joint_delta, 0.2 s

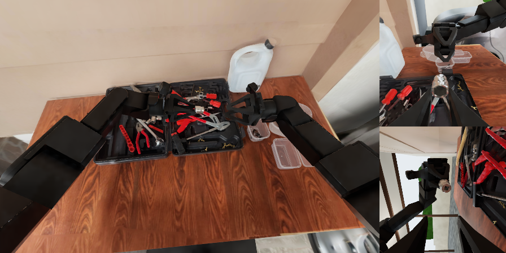R joints -21 24 32 -67 -120 15 74, 521 -88 167, -2 100 -2, 2 -2 -100, 40. L joints 32 -22 -37 63 11 -68 16, 533 32 162, 1 -98 -18, -100 -1 -1, 23. Torso joints 13. Base. Camera 214 21 617, 49 3 -87, 0 -100 -4

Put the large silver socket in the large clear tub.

R504480498505499498487501 L493521487487455519606489
